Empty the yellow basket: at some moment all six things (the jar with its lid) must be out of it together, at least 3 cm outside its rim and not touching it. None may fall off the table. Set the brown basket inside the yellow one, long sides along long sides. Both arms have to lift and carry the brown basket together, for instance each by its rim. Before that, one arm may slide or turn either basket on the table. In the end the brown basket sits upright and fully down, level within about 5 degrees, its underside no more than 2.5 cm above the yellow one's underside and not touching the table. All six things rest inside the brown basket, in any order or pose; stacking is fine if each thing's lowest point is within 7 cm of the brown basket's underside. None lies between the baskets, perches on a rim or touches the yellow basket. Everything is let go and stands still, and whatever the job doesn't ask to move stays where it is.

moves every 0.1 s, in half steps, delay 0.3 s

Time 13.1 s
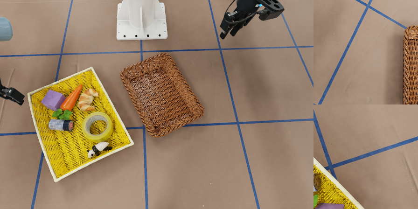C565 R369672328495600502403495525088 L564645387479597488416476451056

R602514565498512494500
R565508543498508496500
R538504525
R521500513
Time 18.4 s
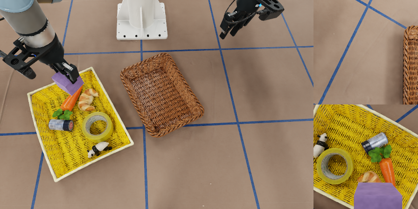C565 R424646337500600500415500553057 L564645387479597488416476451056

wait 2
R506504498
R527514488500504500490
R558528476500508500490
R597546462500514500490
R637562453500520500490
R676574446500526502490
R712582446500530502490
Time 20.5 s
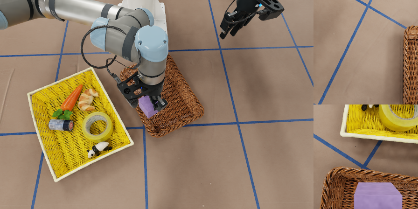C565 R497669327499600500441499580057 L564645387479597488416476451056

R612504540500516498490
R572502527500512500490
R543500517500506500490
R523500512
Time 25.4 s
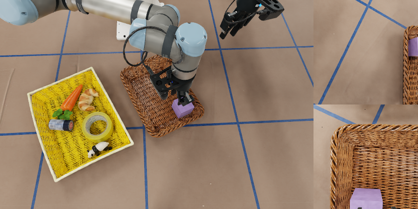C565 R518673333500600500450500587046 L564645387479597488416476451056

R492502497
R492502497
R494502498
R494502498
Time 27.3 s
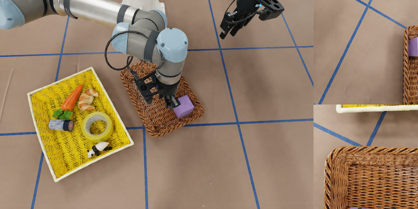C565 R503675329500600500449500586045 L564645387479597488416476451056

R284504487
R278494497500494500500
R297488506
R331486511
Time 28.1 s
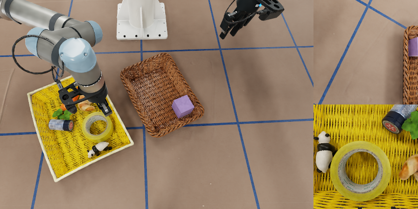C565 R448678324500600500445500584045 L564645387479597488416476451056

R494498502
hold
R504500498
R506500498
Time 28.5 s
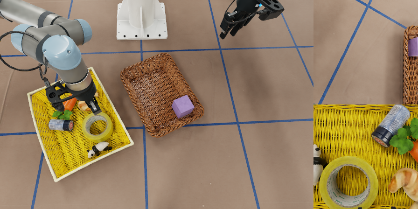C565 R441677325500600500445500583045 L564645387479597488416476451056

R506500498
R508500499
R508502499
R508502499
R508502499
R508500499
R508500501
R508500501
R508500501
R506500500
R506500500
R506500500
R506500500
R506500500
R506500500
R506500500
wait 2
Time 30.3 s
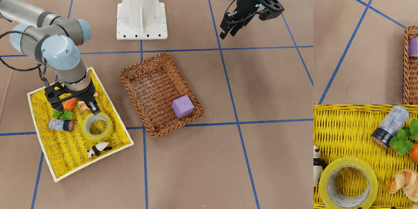C565 R440677324500600500445500583045 L564645387479597488416476451056

hold
hold
hold
R488506493
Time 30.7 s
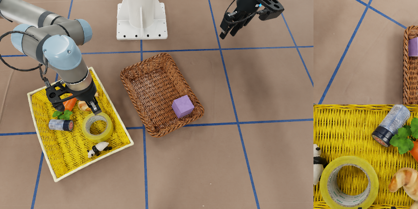C565 R441677324500600500445500583045 L564645387479597488416476451056

R481512489
R473518482
R467520480
R469526482
R473532484
R475538486
R477542486
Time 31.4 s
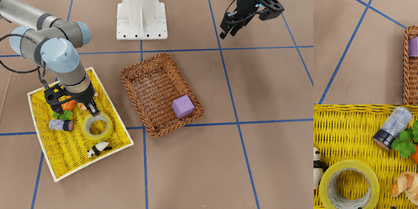C565 R439678323500600500445500583045 L564645387479597488416476451056

R479546489
R481542489
R484544493
R488546497
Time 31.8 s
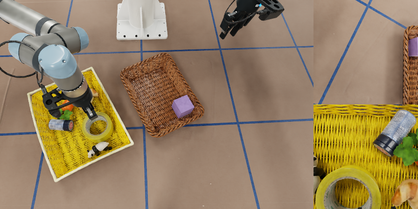C565 R437682321500600500445501583045 L564645387479597488416476451056

R492548499
R494544500
R494540500
R494528500502500500460
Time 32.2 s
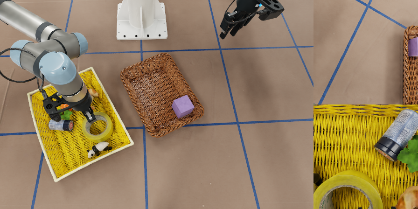C565 R435687320500600500445501583045 L564645387479597488416476451056

R494518502502500500460
R496512502502500500460
R498506502
R498504502500500500463
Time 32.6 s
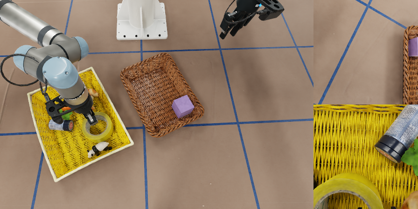C565 R435692320500600500445500583045 L564645387479597488416476451056

R498502502500500500476
R498476502500500500476
R498450502500500502476
R504406506500494502490
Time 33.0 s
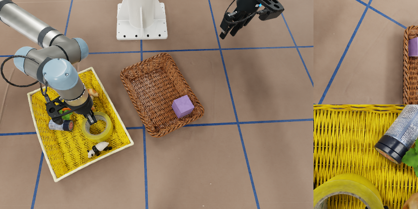C565 R435693320500600500445500583024 L564645387479597488416476451056

R507370511500488500490
R530356532500472500490
R552352554500458498490
R558374562500458500490
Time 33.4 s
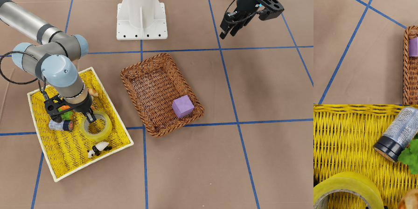C565 R435690320500600500445500583023 L564645387479597488416476451056

R558394562500460500490
R543428547500472500490
R528454532500482500490
R517474517500490500490
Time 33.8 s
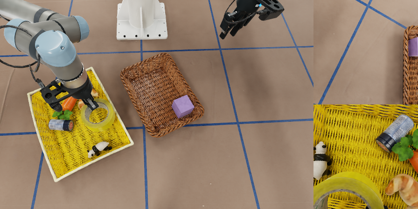C565 R440671325500600500433500575023 L564645387479597488416476451056

R509486509
R506492504
R504494502
R502496502
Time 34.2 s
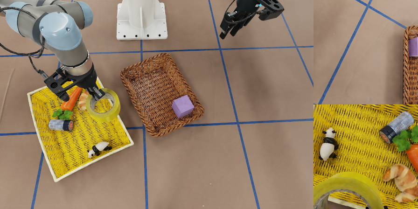C565 R444665330500600500427499568023 L564645387479597488416476451056

hold
hold
hold
hold
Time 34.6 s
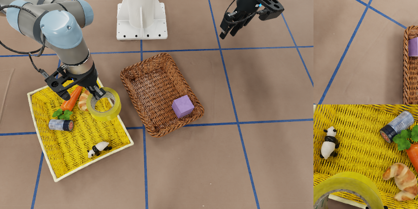C565 R444664330499600500426499568023 L564645387479597488416476451056

hold
R542518537500480500490
R634554625500438500490
R717580721500398500490
R699572704500408500490
R649552661500430500490
R624540645500440498490
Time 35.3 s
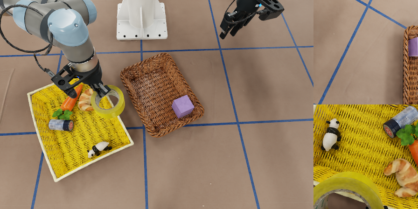C565 R447665333499600500423499564023 L564645387479597488416476451056

R582524598500460498490
R556516568500472498490
R533510540500484500490
R517506519500492500490
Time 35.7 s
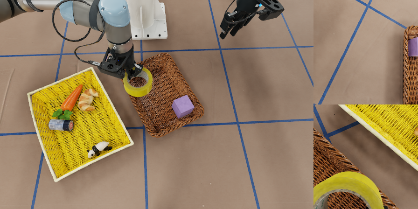C565 R471673358500600500405500530023 L564645387479597488416476451056

R507504509
R504502504
hold
hold
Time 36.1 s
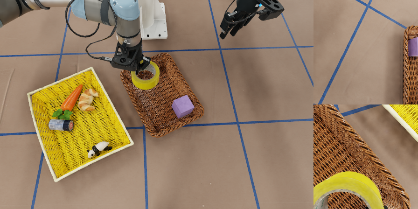C565 R476675364500600500402500521023 L564645387479597488416476451056

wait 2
R498514500
R498526498
R498536498500502500490
R496544498
R494542500
R494544500
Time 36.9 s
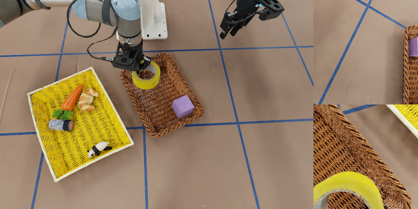C565 R477676365500600500402500520023 L564645387479597488416476451056

R494544500
R494548500
R494550500
R496548500
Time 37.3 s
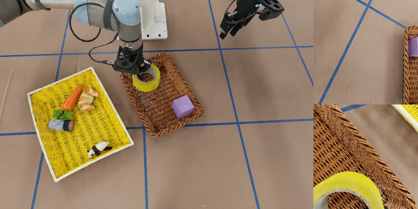C565 R477681364500600500402500521023 L564645387479597488416476451056

R496544500
R496540500
R496536500
R496532500
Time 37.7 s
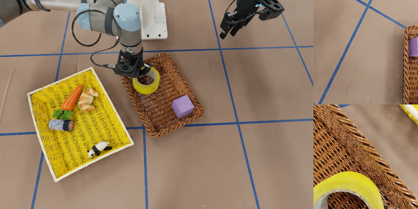C565 R477686364500600500402500521023 L564645387479597488416476451056

R496524500
R494516500
R494512500500502500514
R494508500500502500512
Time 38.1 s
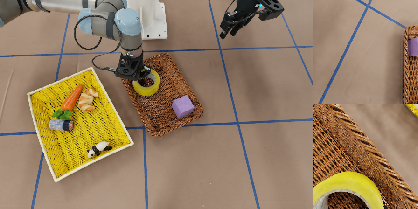C565 R477690364500600500402500521023 L564645387479597488416476451056

R496506500500502500512
R496504500500500502512
R494482500500500502512
R492458499
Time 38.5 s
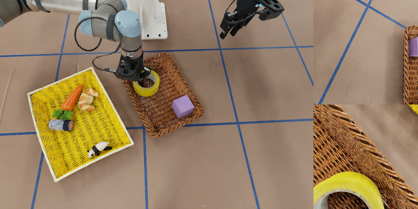C565 R477691364500600500402500521023 L564645387479597488416476451056

R472426492500502500528
R455400483500504500528
R441402478500506500528
R432414475500506500528
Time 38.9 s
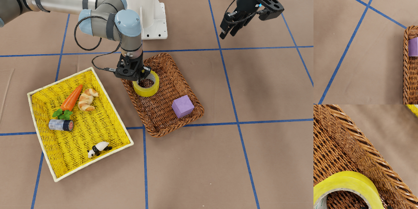C565 R476690365499600500402499521034 L564645387479597488416476451056

R445440482500504500520
R463462487500504500506
R476480492
R486490495
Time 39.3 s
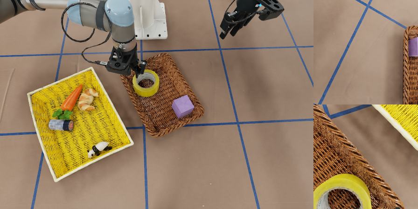C565 R471678362500600500403500523060 L564645387479597488416476451056

R490496497
R492498497
R494500500
R496500500
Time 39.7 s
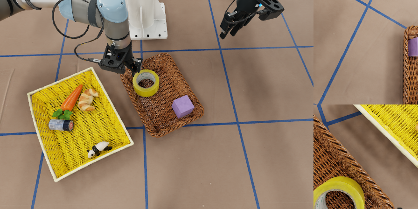C565 R468675361500600500403500524063 L564645387479597488416476451056

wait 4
R473506486
R409516452
R319522414500504500500
R233524384500506500500
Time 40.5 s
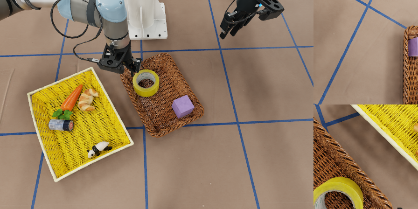C565 R467674361500600500403500525063 L564645387479597488416476451056

R266516404
R234508406500506500500
R306500439
R295494446500504498500
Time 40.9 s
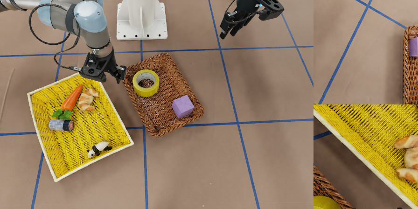C565 R453677354499600500403500526063 L564645387479597488416476451056

R328492460
R372492471
R417494482
R457496491
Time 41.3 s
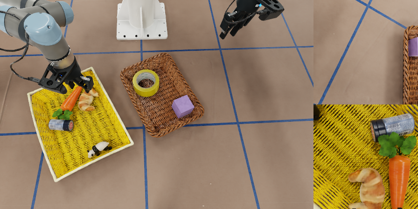C565 R421678343499600500404499528063 L564645387479597488416476451056

R480498497
R492498497
hold
hold
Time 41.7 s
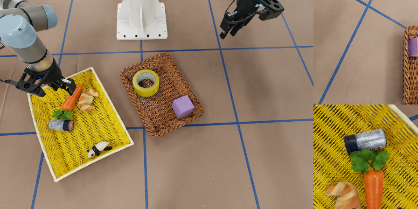C565 R409677340500600500404500529063 L564645387479597488416476451056

hold
R504500500
R504500500
R504500500
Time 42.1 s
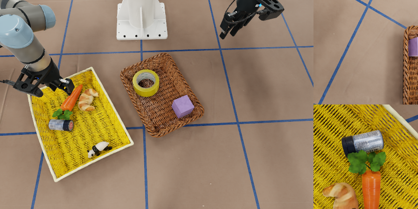C565 R408677340500600500404500529063 L564645387479597488416476451056

R504500500
R504500500
hold
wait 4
R497506490500500500494
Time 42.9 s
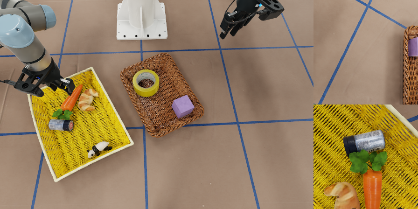C565 R408677340500600500404500529063 L564645387479597488416476451056

R493512480500500500494
R492516469500500500494
R493518461
R494514468500498500500
R494520472
R496528478
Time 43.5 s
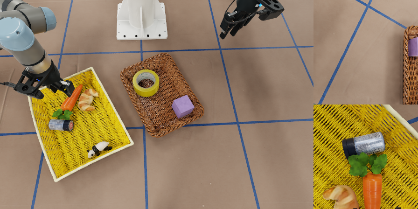C565 R408678338500600500404500529058 L564645387479597488416476451056

R495534482
R497540482
R497542484500498500500
R497546484
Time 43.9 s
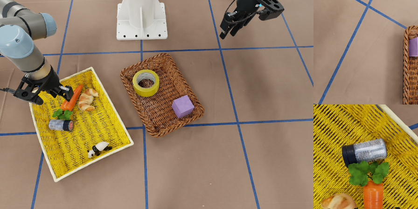C565 R407681335500600500404500528056 L564645387479597488416476451056

R497546484
R499546488
R499546492
R500548496
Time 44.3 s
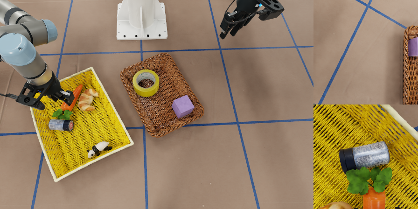C565 R406686333500600500404500528056 L564645387479597488416476451056

R500548498
R500538498
R502532500
R502528500
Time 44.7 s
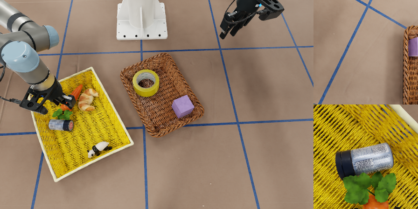C565 R406692332500600500404500528056 L564645387479597488416476451056

R502520500500498500460
R502514500500498500460
R500508500500498500460
hold
